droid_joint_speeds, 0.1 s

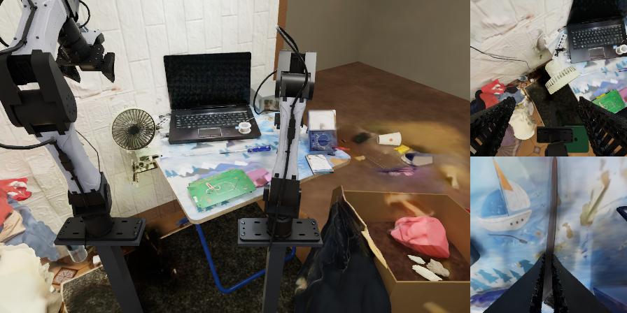R joints -10 130 99 -53 -1 -4, 450 -307 14, 11 -1 -99, -12 -99 0, 12. L joints 11 77 99 -84 6 10, 275 270 317, 47 0 -88, 0 -100 0, 94. Camera -518 -122 625, 81 1 -59, 1 -100 0

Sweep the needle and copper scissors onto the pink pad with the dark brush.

[0.09, -0.32, -0.27, -0.12, -0.22, -0.13, 1.00, 0.00, 0.00, 0.00, 0.00, 0.00, 0.00, 0.00]
